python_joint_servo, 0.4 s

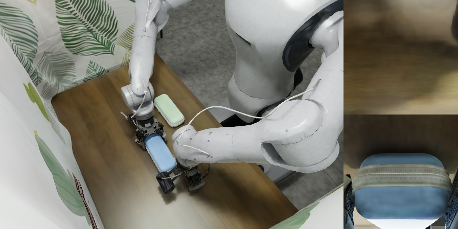R joints -14 -68 -13 -69 148 31 -39, 429 -24 18, 0 35 -94, -100 2 0, 83. L joints -5 -68 44 -84 -55 36 -24, 379 155 11, -1 0 -100, 0 -100 0, 120. Camera 587 410 873, -28 -50 -82, -87 50 -1
right.servo_j([-0.243, -1.192, -0.225, -1.206, 2.591, 0.533, -0.685])
right.gripper.move(0.083)
left.servo_j([-0.086, -1.192, 0.765, -1.459, -0.967, 0.636, -0.422])
left.gripper.move(0.120)

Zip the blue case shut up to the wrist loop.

right.servo_j([-0.243, -1.193, -0.226, -1.202, 2.590, 0.531, -0.687])
right.gripper.move(0.061)
left.servo_j([-0.049, -1.317, 0.705, -1.380, -1.016, 0.704, -0.422])
left.gripper.move(0.121)
